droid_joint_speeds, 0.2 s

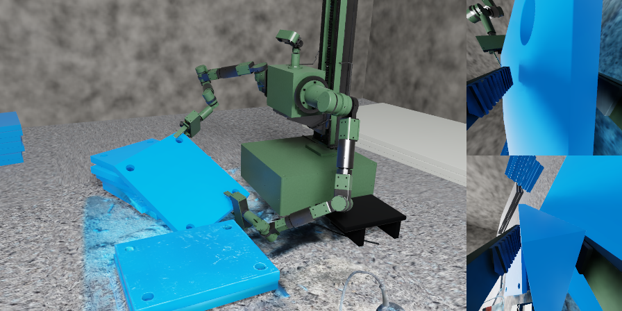R joints -18 41 -3 -126 11 58 136, 526 -255 324, 82 32 -48, -18 -65 -74, 53. L joints 76 70 -38 -64 36 -51 27, 365 88 97, 17 -98 -2, -21 -1 -98, 83. Camera 938 1742 965, -32 -88 -34, -94 34 0

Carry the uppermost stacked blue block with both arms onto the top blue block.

[-0.01, 0.00, 0.00, 0.00, -0.01, 0.00, 0.00, 0.87, 0.01, 0.00, 0.00, -0.05, 0.02, 0.04, -0.02, 0.04]
